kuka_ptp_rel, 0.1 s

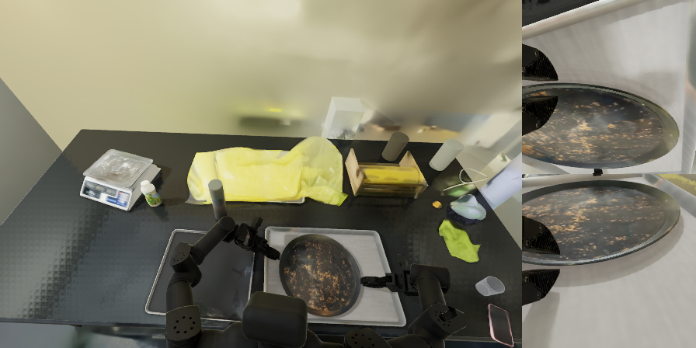R joints -51 -67 62 -51 -63 68 69, 362 -456 33, 14 73 -66, -12 -65 -75, 17. L joints -59 26 -64 -60 123 68 16, 438 -24 44, -11 -74 -67, -13 -66 74, 17. Camera -42 39 1235, 65 4 -76, 9 -100 2

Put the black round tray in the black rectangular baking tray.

R: GRIP(15.8)
L: PTP_REL {A1 0.11, A2 -0.06, A3 -0.02, A4 -0.06, A5 -0.13, A6 -0.13, A7 -0.08}
L: GRIP(16.0)
